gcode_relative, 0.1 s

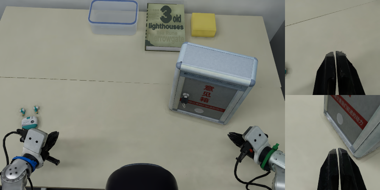R 270 -264 115, 65 57 -49, 70 -71 11, 0. L 273 269 118, 83 -34 -45, -41 -91 -8, 0. Camera 2 3 870, 48 0 -88, 0 -100 0

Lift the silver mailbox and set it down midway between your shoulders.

T1 G91 G1 X1.5 Y-2.7 Z5.4 A0.7 B-0.6 C-1.3 S0.0
T2 G91 G1 X4.7 Y-12.1 Z5.9 A-0.5 B-0.8 C-1.0 S0.0
